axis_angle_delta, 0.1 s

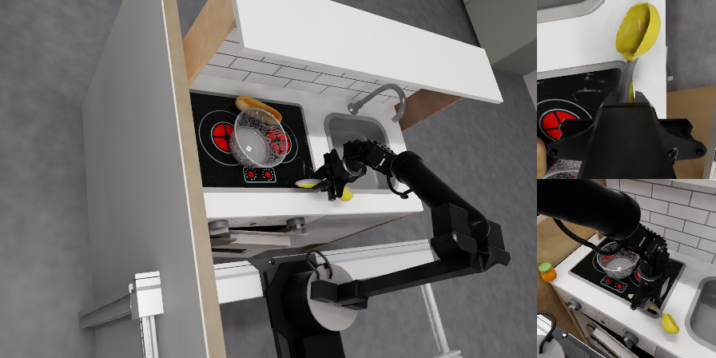R 226 -79 43, -2 2 -100, -99 16 2, 19. Camera 1 500 697, 28 -55 -79, -19 -84 52

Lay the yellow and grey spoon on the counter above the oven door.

position: -0.6 -0.3 -0.4; rotation: 0.14 -0.30 0.94 3.2; gripper: 0.1
